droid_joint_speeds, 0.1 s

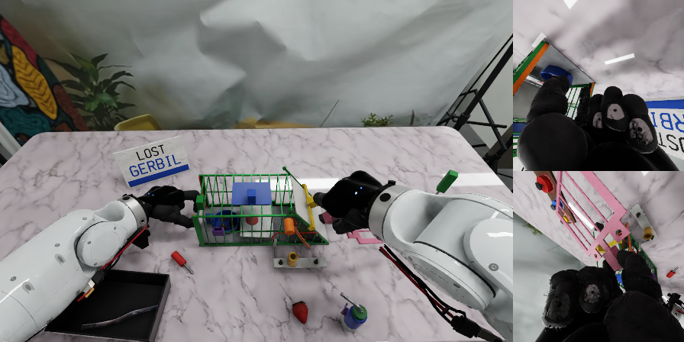R joints -80 -41 60 -119 -67 -3 39, 449 -157 184, 6 18 -98, -97 -22 -10, 20, tips 1 -133 194, -4 -169 193, 4 -124 127, 12 -119 122, 28 -129 114. L joints 68 -60 -57 -63 48 -17 -5, 534 153 45, -9 -71 -70, 99 1 -14, 28, tips -26 137 185, -28 174 184, -11 135 117, 3 131 110, 8 131 91. Camera 160 -9 615, 69 1 -73, 2 -100 1

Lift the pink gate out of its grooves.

[-0.21, 0.13, -0.28, 0.26, -0.70, 0.09, -0.22, 0.96, 0.000, 0.000, 0.000, 0.000, 0.000, 0.000, 0.000, 0.000, 0.000, 0.000, 0.000, 0.000, 0.000, 0.000, 0.000, 0.00, 0.00, 0.00, 0.00, 0.00, 0.00, 0.00, 0.72, 0.000, 0.000, 0.000, 0.000, 0.000, 0.000, 0.000, 0.000, 0.000, 0.000, 0.000, 0.000, 0.000, 0.000, 0.000]
